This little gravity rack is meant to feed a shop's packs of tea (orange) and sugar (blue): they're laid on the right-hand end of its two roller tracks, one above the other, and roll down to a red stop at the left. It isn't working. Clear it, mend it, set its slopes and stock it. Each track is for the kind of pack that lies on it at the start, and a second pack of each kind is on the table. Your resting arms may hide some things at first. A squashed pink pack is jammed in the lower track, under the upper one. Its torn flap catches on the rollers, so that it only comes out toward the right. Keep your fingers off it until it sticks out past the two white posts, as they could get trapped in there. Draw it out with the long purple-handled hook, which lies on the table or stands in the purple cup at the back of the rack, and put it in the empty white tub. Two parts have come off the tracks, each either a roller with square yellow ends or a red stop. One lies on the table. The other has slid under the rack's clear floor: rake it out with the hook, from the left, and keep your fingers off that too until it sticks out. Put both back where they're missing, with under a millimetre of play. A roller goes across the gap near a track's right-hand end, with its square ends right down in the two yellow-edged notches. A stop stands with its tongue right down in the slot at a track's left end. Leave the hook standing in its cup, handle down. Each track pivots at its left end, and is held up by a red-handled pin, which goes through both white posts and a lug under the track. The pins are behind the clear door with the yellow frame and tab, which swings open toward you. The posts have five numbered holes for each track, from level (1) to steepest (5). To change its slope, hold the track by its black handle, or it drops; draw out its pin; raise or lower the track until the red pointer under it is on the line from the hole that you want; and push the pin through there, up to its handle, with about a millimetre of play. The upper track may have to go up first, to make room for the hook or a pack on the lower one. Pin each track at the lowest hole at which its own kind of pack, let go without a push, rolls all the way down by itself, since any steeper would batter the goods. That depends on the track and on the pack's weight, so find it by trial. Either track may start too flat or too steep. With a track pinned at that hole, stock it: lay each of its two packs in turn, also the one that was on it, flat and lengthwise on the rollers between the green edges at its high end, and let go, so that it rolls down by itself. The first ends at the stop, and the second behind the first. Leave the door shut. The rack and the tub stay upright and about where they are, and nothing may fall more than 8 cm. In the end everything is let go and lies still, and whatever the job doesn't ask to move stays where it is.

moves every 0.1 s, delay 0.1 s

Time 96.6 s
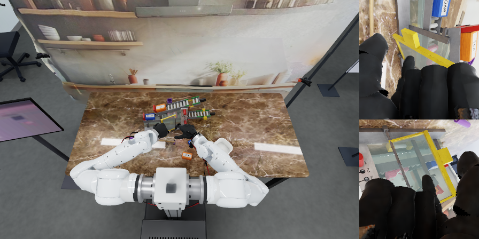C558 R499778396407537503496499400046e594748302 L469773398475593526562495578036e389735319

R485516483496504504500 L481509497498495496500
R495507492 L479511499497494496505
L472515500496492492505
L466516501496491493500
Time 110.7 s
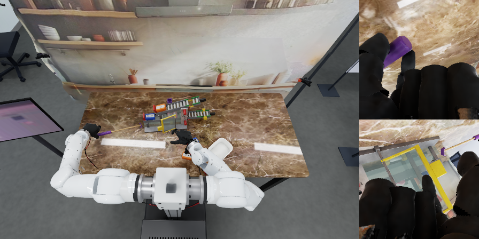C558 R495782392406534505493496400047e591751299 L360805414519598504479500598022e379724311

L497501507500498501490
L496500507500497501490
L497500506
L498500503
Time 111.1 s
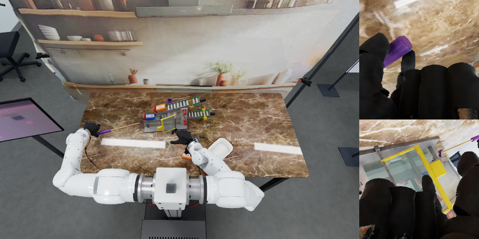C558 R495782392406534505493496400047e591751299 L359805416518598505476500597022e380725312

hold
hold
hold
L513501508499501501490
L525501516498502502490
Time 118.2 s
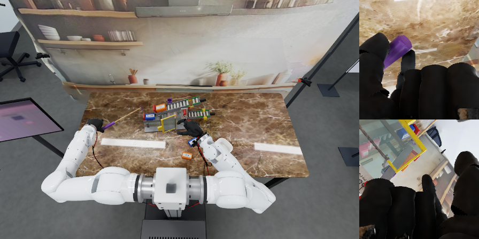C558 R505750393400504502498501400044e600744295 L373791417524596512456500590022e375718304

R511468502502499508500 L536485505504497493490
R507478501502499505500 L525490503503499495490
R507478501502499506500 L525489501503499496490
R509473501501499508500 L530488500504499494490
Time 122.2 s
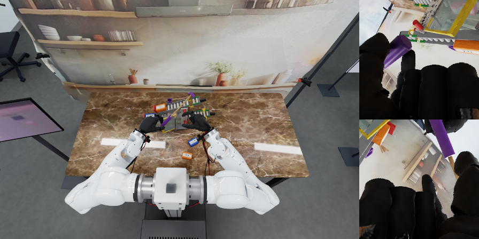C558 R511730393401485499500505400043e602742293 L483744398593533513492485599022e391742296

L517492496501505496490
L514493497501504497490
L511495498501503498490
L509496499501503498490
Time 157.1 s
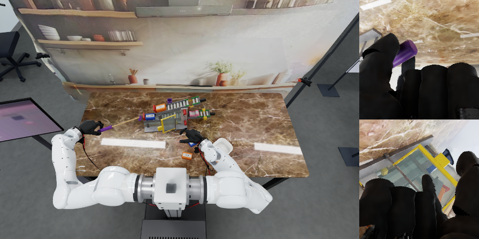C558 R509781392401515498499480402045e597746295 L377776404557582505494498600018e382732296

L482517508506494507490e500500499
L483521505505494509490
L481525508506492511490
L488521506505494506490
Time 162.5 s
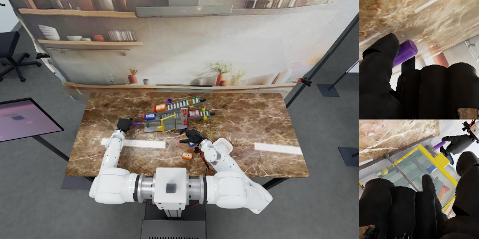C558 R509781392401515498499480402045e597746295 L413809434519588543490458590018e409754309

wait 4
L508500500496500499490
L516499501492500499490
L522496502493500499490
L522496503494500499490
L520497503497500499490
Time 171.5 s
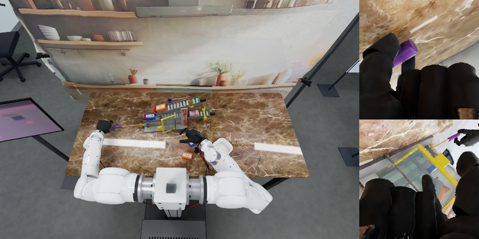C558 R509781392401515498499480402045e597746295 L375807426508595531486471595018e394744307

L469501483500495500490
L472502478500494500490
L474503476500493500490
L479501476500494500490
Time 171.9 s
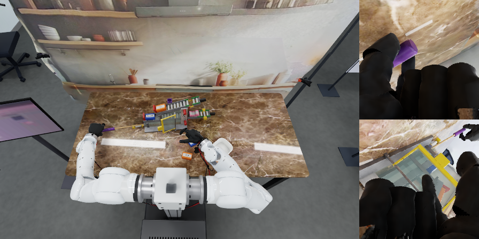C558 R509781392401515498499480402045e597746295 L362807418506595532478470593018e392742304

L484501479500495501490
L487501483500496501490
L493501490
L494500491500498500490
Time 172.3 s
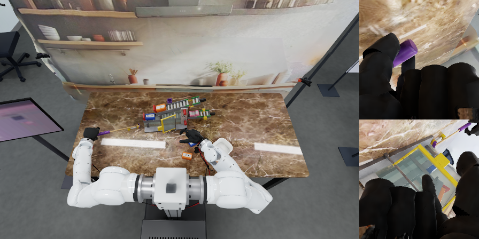C558 R509781392401515498499480402045e597746295 L357808412504595532473470592018e391742298

L494500491
L494500491500498500490e496495494
L495500493
L497501494499499500490
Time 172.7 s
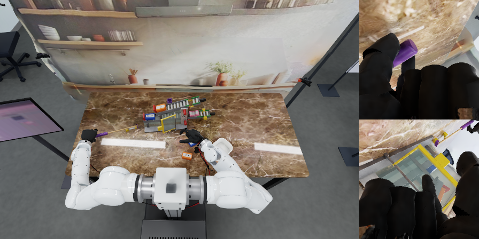C558 R509781392401515498499480402045e597746295 L355807409503595532471470591018e390741296

L497501494
L496499494500498500490
L496499495
L498500498
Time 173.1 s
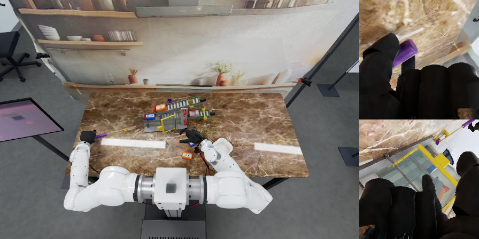C558 R509781392401515498499480402045e597746295 L353808407502595531469471590018e389740295

hold
hold
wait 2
R498486503502500502500 L503492501
R496471505505499504500 L506485502501500499490
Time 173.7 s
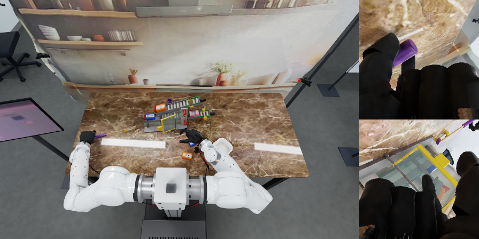C558 R508779392401514498500481402045e597746295 L353807406503595531468471590018e389740293

R495463506507499505500 L507482503
R494456507508499506500 L519477501502504495490
R493449508509499507500 L533470500503508491490
R493444508510499507500 L541468499504511490490
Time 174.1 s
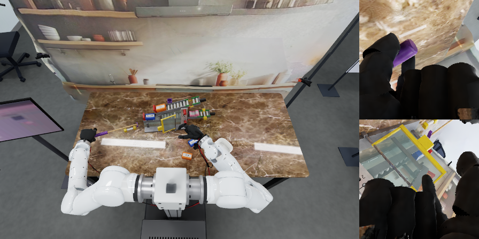C558 R506762395400507497502491400045e598746296 L361798407512593534471471591018e388738289

R493444508511498507500 L545470497503512488490
R492444508511498508495 L546471497502512487490
R493445509510499508495 L546470499502512488490
R493444508510499508500 L547471500502512488490
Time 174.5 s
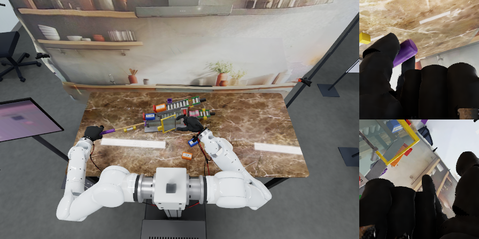C558 R503740398400497495505506400043e596747300 L380785406535588532481473594018e387736284

R492444508510498507500 L547471500501512487490
R492444508510498507500 L547471500501511487490
R493444508511499508500 L547471501501510488490
R496466504507499505500 L541476501500508489490
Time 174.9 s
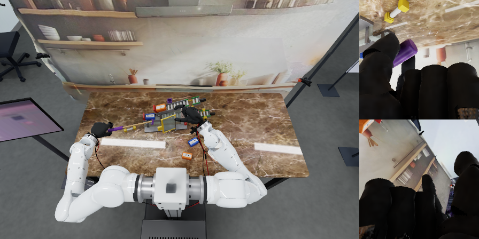C558 R500719401401489492505521402043e593748306 L399774405556579526491475596018e386735283

R498488501 L535480501500507491490
R500498501 L533481501500506492490
L521488501500504495490
L521488501500504495490
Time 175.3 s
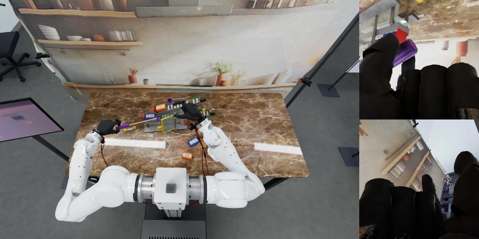C558 R500716402401488491506523403043e592748308 L411767405566572521495477597018e386735284

L528485501500504493490
L533481502500505492490
L521488501500504495490
L521488501501503495490
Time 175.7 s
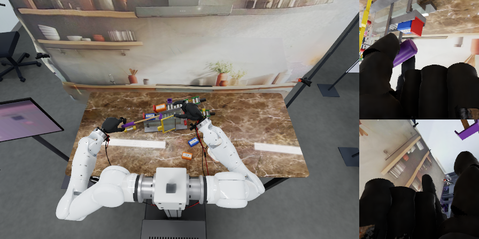C558 R500715402401487491506523403043e592748308 L421761405574565516499478597018e387736285

L528484501500503493490
L534482501500504492490
L521488501500503495490
L521488501500502495490
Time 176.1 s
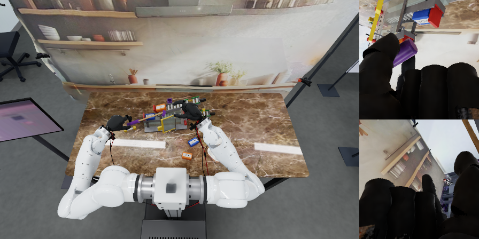C558 R500715402401487491506523403043e592748308 L431756405580559513501478598018e387737287

L528484501500502493490
L535481500500503492490
L522488500500502495490
L522488500501502495490
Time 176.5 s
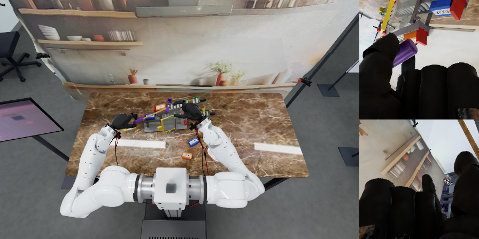C558 R500715402401487491506523403043e592748308 L441750405585551510502479598018e389739289

L528485501500501493490
L534481500500502492490
L522487500501502495490
L522487500501501495490
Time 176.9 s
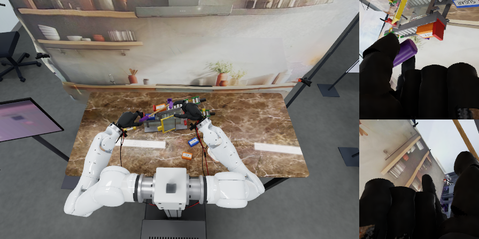C558 R500715402401487491506523403043e592748308 L451745405589544508501479598018e391742290

L528484500501500494490
L535480499501501492490
L522486499501501495490
L522486499501500495490
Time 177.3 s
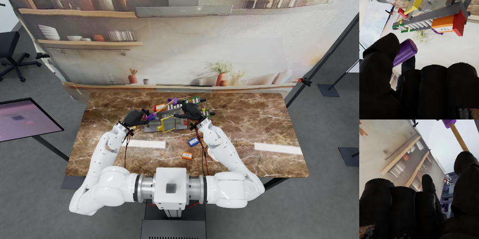C558 R500715402401487491506523403043e592748308 L461739405593537508500479598018e395745292

L528483500501498494490
L532481498502499494490
L522486499501500496490
L518488499501500496490
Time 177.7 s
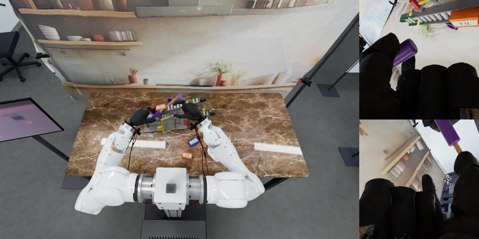C558 R500715402401487491506523403043e592748308 L470734405595531510496478598018e399748293

L517489499502499497490
L517489498502499497490
L514491499501499497490
L512492499
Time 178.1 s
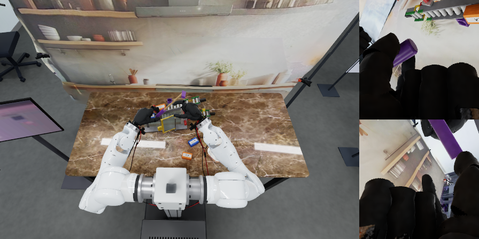C558 R500715402401487491506523403043e592748308 L476731404596527512494477597018e402751295

L509493499
L508494499501499498490
L508495499
L508495499
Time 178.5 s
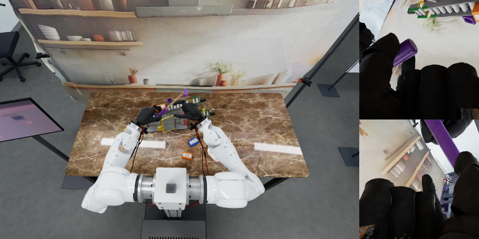C558 R500715402401487491506524403043e592748308 L479729404596525514492477597018e404752295

L508495499501500499490
L505496499
L503497499
L501498500
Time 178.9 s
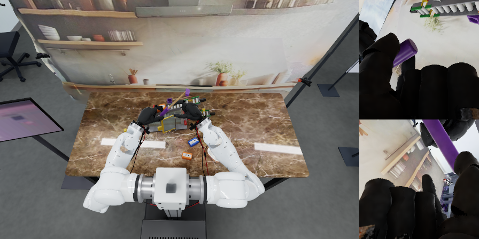C558 R500715402401487491506524403043e592748308 L481728404596524514491476597018e405753296

L501498499
hold
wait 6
R491499498
R483497497
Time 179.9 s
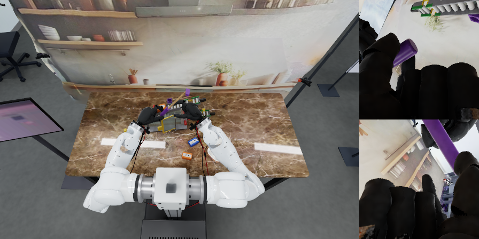C558 R499715402401487492505523403043e591749309 L482727404596523514491476597017e405753296

R480496495501500500500
R483497496
R486498496
R492498497
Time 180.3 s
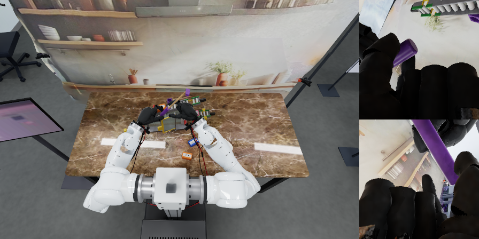C558 R492714401401488492505524403043e588750311 L482727404596523514491476597017e405753296

R493498498
R492499498501501500500
R492499498
R492499498
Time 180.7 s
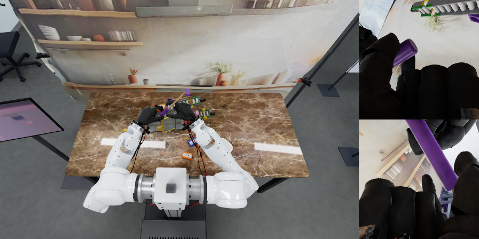C558 R490714401401487493504525403043e586751312 L482727404596523514491476597017e405753296

R492499498
R493499498
R496499499500500499460
R498500499500500499460
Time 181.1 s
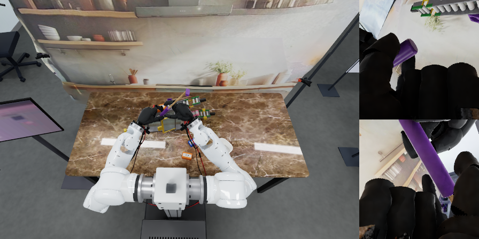C558 R487713400401488493504524403018e584752312 L482727404596524514491476597017e405753296

R499500499500500500486
R499500499500500500486
R499500499500500500486
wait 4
L500500500500500500531
L500500500500500500531
L500500500500500500520
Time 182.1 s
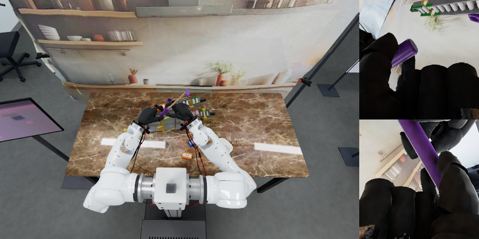C558 R487713400401488493504524403018e584752312 L482727404596523514491476597030e405753296

hold
hold
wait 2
L490498499
L483497497
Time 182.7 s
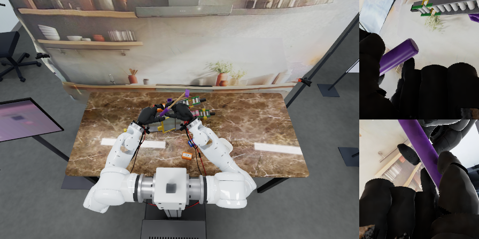C558 R487713400401488492504524403018e584752312 L481727404596523514492476597041e405753295

L481496497
L489498498
L491498499
L491498498
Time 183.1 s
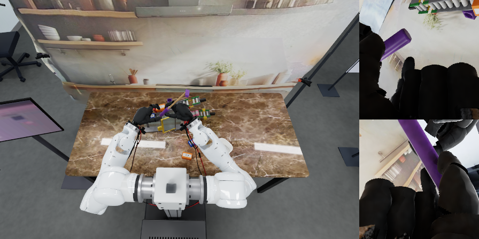C558 R487713400401488493504524403018e584752312 L475726403596523514491476597041e402751293

L490498498
L491498498
L492498499
L493498499
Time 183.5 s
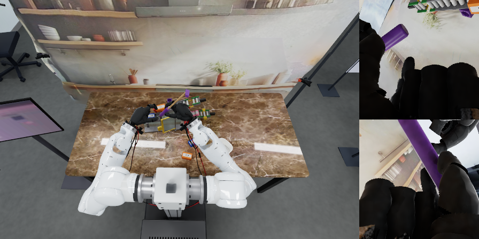C558 R487713400401488493504524403018e584752312 L472725403596523514491476597041e401750292

L493499499
L494499499
L497500499
hold
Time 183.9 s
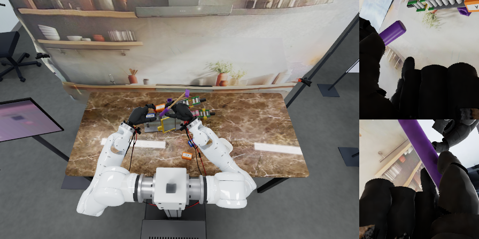C558 R487713400401488493504524403018e584752313 L470725402596523515491476597041e400749291

hold
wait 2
R500505514498502497490 L487504499495499501500
R500510528496504494490 L475510498491499502500
R500511535496504493490 L468513498490498503500
